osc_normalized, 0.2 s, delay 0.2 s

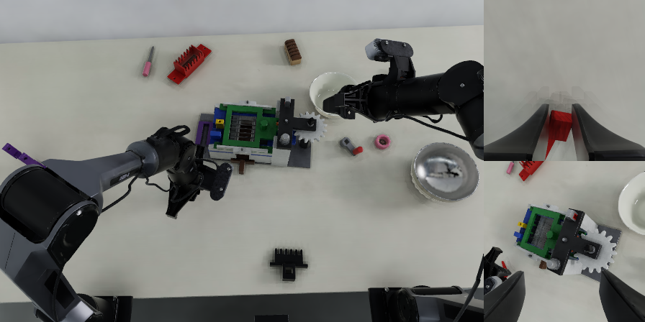R 339 -178 249, 39 53 -75, 23 -85 -48, 60. L 255 124 31, -2 0 -100, -93 36 2, 18. Camera -17 -1 830, 40 1 -92, -2 -100 -2

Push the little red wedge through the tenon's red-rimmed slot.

[0.000, 0.000, 0.000, 0.000, 0.000, 0.000, -0.21, 0.002, -0.002, 0.000, 0.000, 0.000, 0.000, 1.00]
